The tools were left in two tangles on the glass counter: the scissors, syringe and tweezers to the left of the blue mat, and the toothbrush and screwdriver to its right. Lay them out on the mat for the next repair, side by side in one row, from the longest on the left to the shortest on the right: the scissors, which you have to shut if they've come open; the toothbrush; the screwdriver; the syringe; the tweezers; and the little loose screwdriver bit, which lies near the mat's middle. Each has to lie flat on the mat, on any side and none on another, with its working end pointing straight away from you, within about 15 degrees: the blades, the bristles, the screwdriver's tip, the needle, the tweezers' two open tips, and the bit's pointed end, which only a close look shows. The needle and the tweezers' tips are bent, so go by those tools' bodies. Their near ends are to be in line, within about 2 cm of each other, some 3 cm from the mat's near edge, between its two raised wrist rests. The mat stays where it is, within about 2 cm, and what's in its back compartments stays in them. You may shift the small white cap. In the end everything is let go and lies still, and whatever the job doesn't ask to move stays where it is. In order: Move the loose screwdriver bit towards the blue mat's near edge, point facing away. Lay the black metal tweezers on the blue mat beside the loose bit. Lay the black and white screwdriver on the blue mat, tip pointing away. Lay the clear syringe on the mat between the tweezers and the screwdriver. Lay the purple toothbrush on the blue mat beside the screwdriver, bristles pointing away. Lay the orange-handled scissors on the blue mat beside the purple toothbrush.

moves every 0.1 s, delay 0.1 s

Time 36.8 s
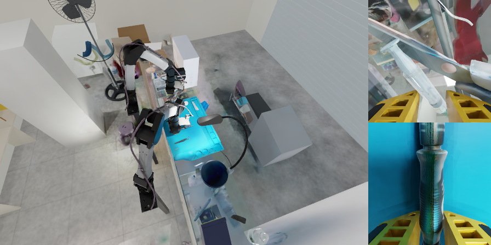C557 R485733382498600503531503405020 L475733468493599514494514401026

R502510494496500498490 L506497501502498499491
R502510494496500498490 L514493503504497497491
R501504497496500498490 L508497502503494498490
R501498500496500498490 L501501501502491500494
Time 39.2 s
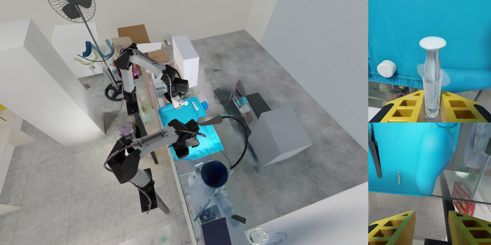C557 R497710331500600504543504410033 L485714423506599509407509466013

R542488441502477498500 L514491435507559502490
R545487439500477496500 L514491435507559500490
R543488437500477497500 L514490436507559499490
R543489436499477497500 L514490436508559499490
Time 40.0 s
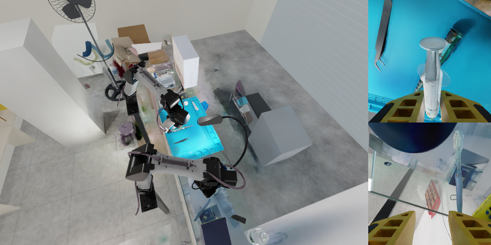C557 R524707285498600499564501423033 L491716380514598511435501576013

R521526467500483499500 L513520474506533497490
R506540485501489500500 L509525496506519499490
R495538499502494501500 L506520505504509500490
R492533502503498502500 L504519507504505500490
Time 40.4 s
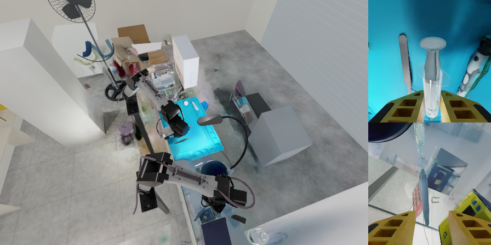C557 R531717273499600497573499432033 L494725371519598510463497593013

R496517501 L505516505502503500490
R498506501 L505514504
L503512502
L500512500500501500490
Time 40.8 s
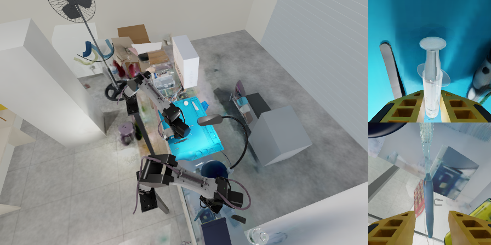C557 R530723274497600497574501433033 L495731372519598511466496594013

L498512501
L496515502
L497515503
L497515503
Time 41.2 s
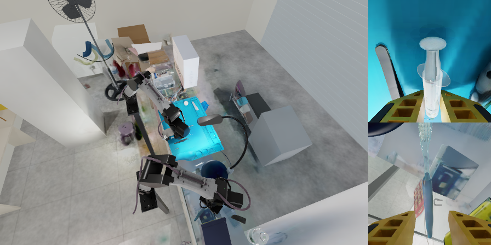C557 R530723273497600497574500432033 L495732372521597510467497594013

R501499502 L497515503
R501498502 L497515503
R501498501 L497515503
R501498501 L497515503
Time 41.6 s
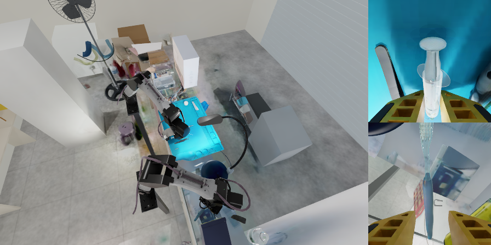C557 R529723273497600498574501433033 L495732372521597510467498594013

R501498501 L497515503
R501498501 L497515503
R501498501 L497514503
R501498501 L496514503
R500498501 L497514503
R500498500 L497515503
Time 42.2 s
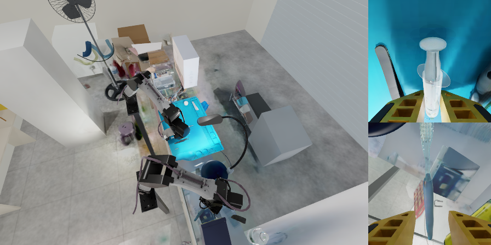C557 R530724273497600499574501433033 L495732372521597509467498595013

R500498500 L497514503
R501497500 L497514503
R501497500 L496514503
R501497500 L497514503
R501498500 L497514503
R501497500 L497514503502499502490
R501497500 L496514503502499502490
R501497500 L497514503
R501497500 L497514503
R501497500 L496514503
R501497500 L496514503
R501498500 L496514503502499502490
R501498500 L496514503502499502490
L497514503
L497514503502499502490
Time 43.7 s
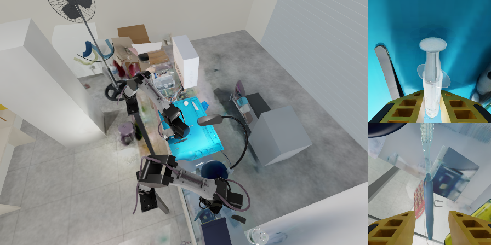C557 R530723274498600499574501433033 L495732372521597509467498595013

L496514503
R500508504500498500500 L496514503
R499517509500495500500 L496514503502499502490
R497522510500495501500 L496514503502499502490
R495523509500495502500 L496514503502499502490
R496522508500495502500 L496514503502499502490
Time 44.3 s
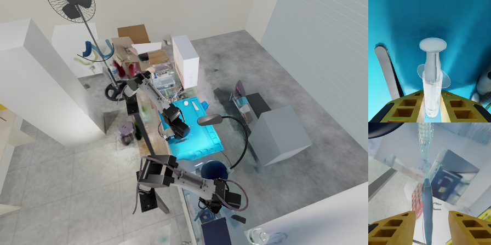C557 R530727274500600498575499434033 L495732372521597509467498595013

R496523507501496503500 L496514503502499502490
R494522504501499504500 L496514503502499502490
R493522500501502505500 L496514503502499502490
R492522501501502505500 L496514503502499502490
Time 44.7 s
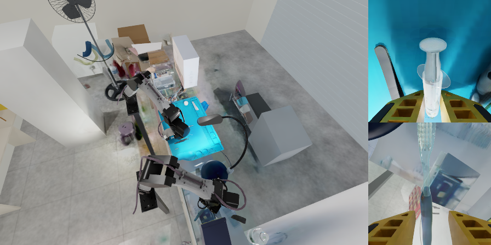C557 R530730274502600498576497435033 L495732372521597509467498595013

R492522502501501505500 L496514503502499502490
R493518503501501505500 L496514503502499502490
R493516503501501505500 L496514503502499502490
R494514502501501504500 L496514503502499502490
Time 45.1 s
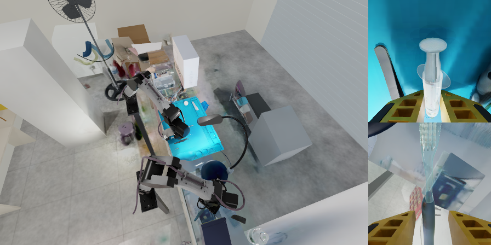C557 R530733274502600498576498435033 L495732372521597509467498595013

R494513502501501504500 L496514503502499502490
R494513502501501504500 L496514503502499502490
R494512502501501504500 L496514503502499502490
R494512502501501504500 L496514503502499502490
R494512502501501504500 L496514503502499502490
R494512502501501504500 L496514503502499502490
R495512502501501504500 L496514503502499502490
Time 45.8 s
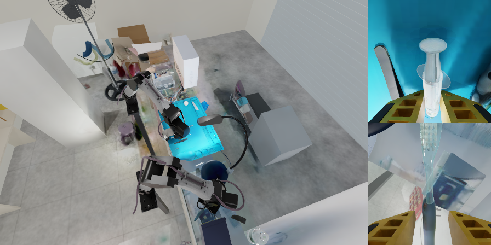C557 R530733274501600498576498435033 L495732372521597509467498595013

R495510502501501504500 L496514503502499502490
R497506501 L496514503502499502490
R497506501 L496514503502499502490
R497506501 L498507501502499502490
R497506501 L499500500502499502490
R497506501500501502467 L500500500502499502514
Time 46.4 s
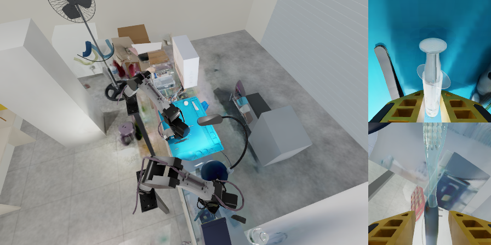C557 R529734274500600498576499435033 L495732372521597509467498595013

R497506501500501502467 L501500499501499501514
R498506500499501502488 L501500499500499501511
R498506500499500502489 L503498497
R498506500499500502489 L503498497
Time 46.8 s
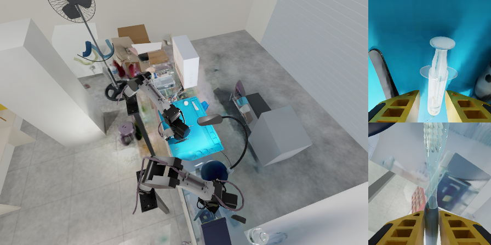C557 R529734275500600499575500434013 L495733373519597511467496594025

R498506500 L503498497
R508483497498499496490 L505481494496499497500
R519460495497498490490 L508464492493499493500
R512447505496500487490 L511442498491488490500
R505437516496501485490 L514422504489476487500
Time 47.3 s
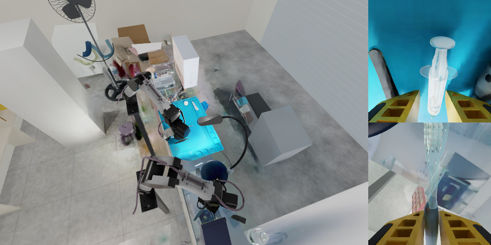C557 R529732275502600499575498434013 L495732373519598511467496594025

R486443534497504489490 L512421516489460488500
R471455549498506496490 L508433527490448491500
R460473557499510500490 L501452535491441495500
R459483558499513500490 L498463535490437497500
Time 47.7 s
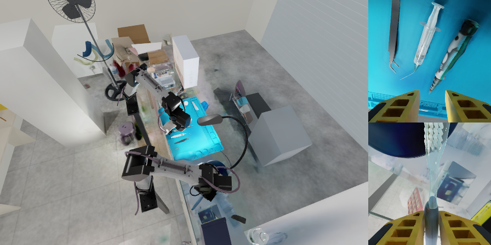C557 R525715287511599498574491434013 L495715380517598514435500576025

R457491557499515500490 L493472537491436497505
R457495557499516500490 L489477537491436497505
R457497556500518500490 L488479537491436497505
R457498556500519500490 L486482538492436498500
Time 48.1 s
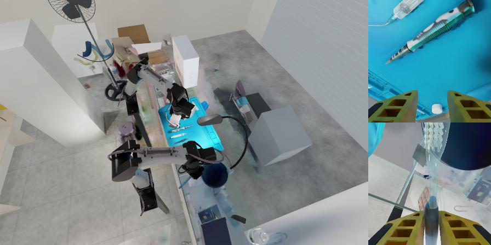C557 R512713307508600498571493430013 L494712393506598518405500530029

R459496560501519501490 L489483536491436496505
R462494565502520501490 L490482534490436494500
R461494566503520501490 L490481534491436493500
R461494567503520501490 L491481533491436493500
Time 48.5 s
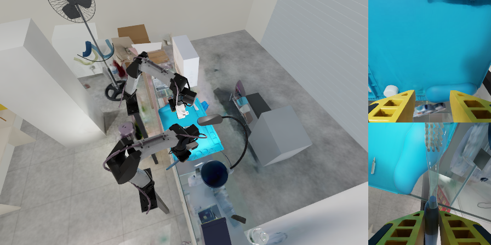C557 R495714331504600497564495423013 L490711409493599512409499458035

R462494568503520501490 L491483533492437492506
R464494569503520502490 L491484534492437492506
R480495573503519502490 L491484534493437492505
R493494575503518502490 L492484535494437491500
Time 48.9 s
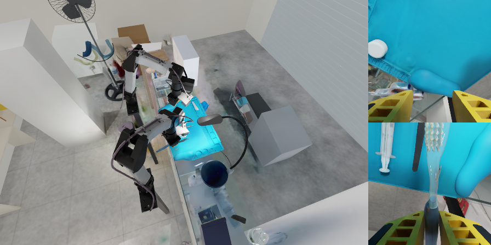C557 R482715353500600498554498416013 L487709423494600502452499412041

R515494574503517501490 L492484535496437491505
R529494570502515501490 L491485536497437491500
R537495569503512500490 L492485539499437490505
R538495568503510500490 L492486542501437490500
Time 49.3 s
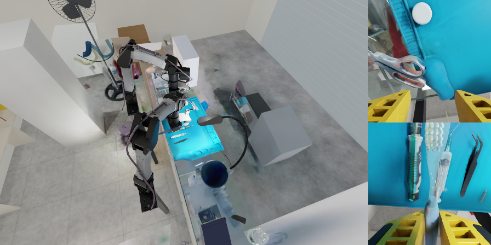C557 R487715378497600499540500409013 L485708436501600497515497401046

R536504559503509500490 L492486542502437491500
R533514553503508499490 L491487542503437491500
R518530529501505500490 L492495542505440491505
R507542511499503501490 L493503542506443492505
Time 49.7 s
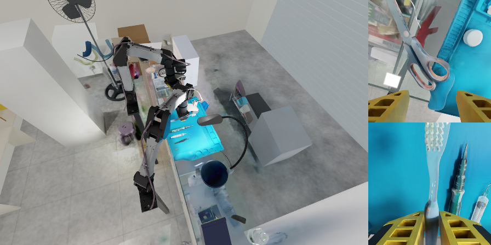C557 R497720397496600501533502406013 L483707449509600501570495429050

R502533501 L496522530505460496500
R501524496498501501490 L498537519504475499500
R503518495498501499490 L499537508502489501500
R506516494498501497490 L497532503500496503500
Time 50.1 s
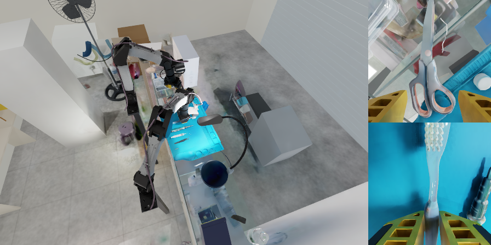C557 R498730399495600501532502405013 L483715457512599507591492460053

R505517492497501498490 L498514502
R504517491497501498490 L499503502
R504513492497501498490 L500499502
R504512492497501498490 L500498502
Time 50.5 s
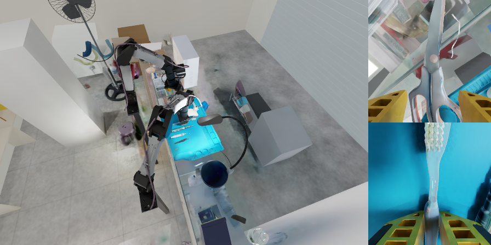C557 R498733398496600502532503405013 L483722458509599507592495462053

R505512492496501498490 L500498501
R505512492496501498490 L500498501
R505512492496501498490 L500498501
R505512492496501498490 L500498501
R505512492496501498490 L500498501
R504512492496501498490 L500498501
R504512492496501498490 L499498501
R505512492496501498490 L500498501
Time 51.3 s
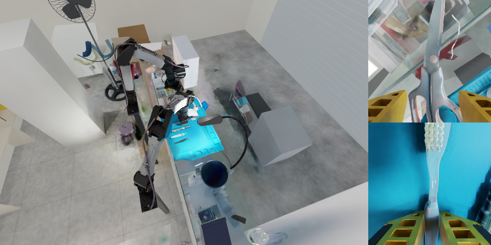C557 R498733398496600502532503405013 L483722458509599507592494462053

R505512492496501498490 L500497501
R505512492496501498490 L501497501
R504512492496501498490 L501497501
R504512492496501498490 L500497501
R505512492496501498490 L500497501
R505512492496501498490 L500497501
R504512492496501498490 L501497501
R504512492496501498490 L501496501
R505512492496501498490 L501496501
R505512492496501498490 L501496501
R504512492496501498490 L501496501
R505512492496501498490 L501496501
R505512492495501498490 L501496501
R504512492495500498490 L501496501
R505512492496500498490 L501497501
R505512492496501498490 L501497501
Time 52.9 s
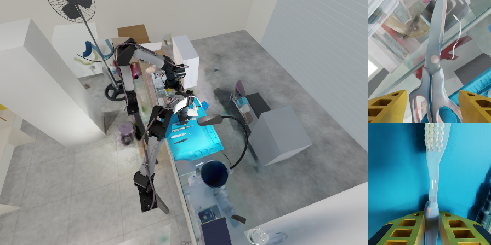C557 R498733398496600503531504405013 L482722458509599507592494462053

R504512492495501498490 L500498501
R504512492495500498490
R505512492496500498490
R505512492496501498490
R505512492495500498490
R505512492495500498490 L501508504502495499500
R505512492496500498490 L501517508503490500500
R505512492496500498490 L499524506501492501500
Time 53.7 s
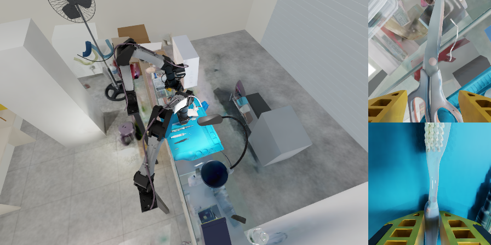C557 R498733398496600503531504405013 L483722458511599508593493463053

R505512492496500498490 L498530502498496503500
R505512492495500498490 L497531500497498504500
R504512492495501498490 L497528500497499504500
R505512492496501498490 L497520499498500504500
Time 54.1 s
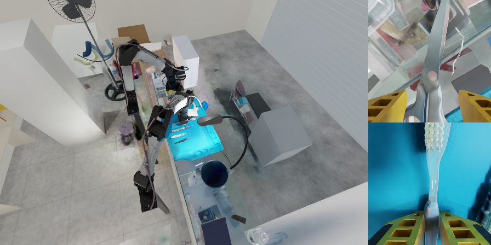C557 R498733398496600503531504405013 L485728460513599511594491468053

R505512492496500498490 L496514498498500504500
R504512492495500498490 L496511498498500503500
R505512492495500498490 L497510498498500503500
R505512492496500498490 L496510497498500503500
R505512492496500498490 L497510498498500503500
R505512492495500498490 L496510498498500503500
R504512492495500498490 L497510498498500503500
R505512492496500498490 L496510497498500503500
R505512492496500498490 L497510497498500503500
R504512492495500498490 L497510498498500503500
R505512492495500498490 L497510498498500503500
R505512492496500498490 L497510498498500503500
R505512492496500498490 L497510498498500503500
R504512492495500498490 L497510498498500503500
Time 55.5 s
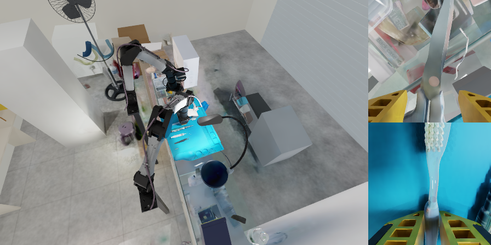C557 R498733398496600503531504405013 L485730460512599510595492469053

R504512492495500498490 L497508498498500502500
R505512492496500498490 L499504498
R505512492496500498490 L499502498
R504512492496500498490 L499502499
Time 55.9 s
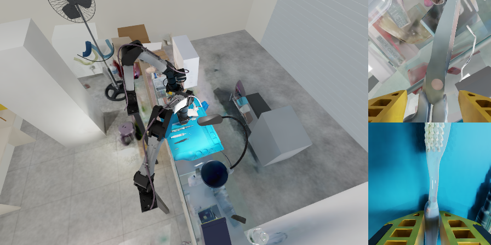C557 R498733398496600503531504405013 L484732460510599510595494469053

R504512492495500499490 L499502499
R505512492495500498490 L499502499
R505512493496500498490 L499502499
R505512492496500498490 L499502499
R505512492496500498490
R504512492495500498490
R505512492495500498490
R505512492496500498490
R505512492496500498490
R503505496495500498490
R501498500495500499490
R502498502496501498514 L500500500500500500460
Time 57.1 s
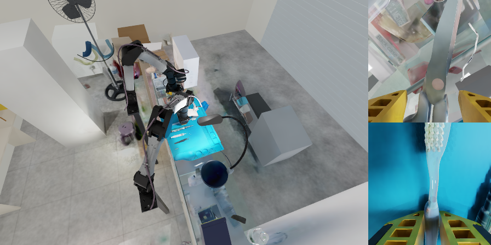C557 R498733398496600502531503405013 L484732460510599509595494469053

R503499502498501497514 L500500500500500500460
R504499501499501497511 L500500500500500500464
R504499500499500497500 L500500500500500500464
R504499500498500497500 L500500500500500500464
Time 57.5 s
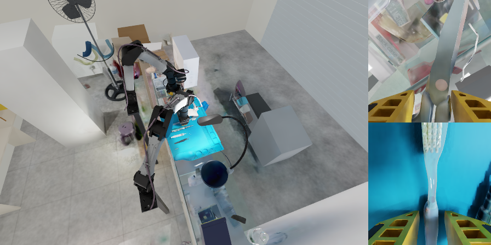C557 R498733398495600500530502405025 L484732460510599509595493469037

R503499500498500497500
R505482504502500495500 L501486497501500495490
R507466507506500494500 L501472495502500490490
R498450500507499493500 L497456487504504488490
R488433493507498493500 L498442482506509486490
